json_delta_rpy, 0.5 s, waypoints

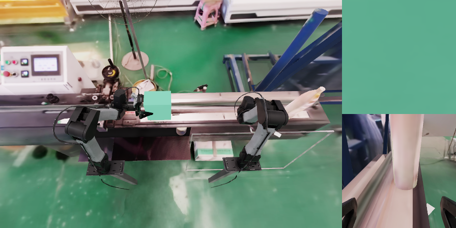R 316 -603 110, 14 -99 -9, -99 -14 -5, 98. L 320 131 164, 3 -99 -13, -100 -2 -4, 91. Camera -179 20 957, 49 -1 -87, -3 -100 0

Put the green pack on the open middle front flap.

{"right": {"position": {"x": 6.7, "y": -60.3, "z": -6.0}, "rotation": {"roll": -2.6, "pitch": 2.2, "yaw": -6.3}, "grip": 1.00}, "left": {"position": {"x": -6.4, "y": -1.0, "z": 29.7}, "rotation": {"roll": -2.1, "pitch": -3.9, "yaw": -2.3}, "grip": 0.51}}
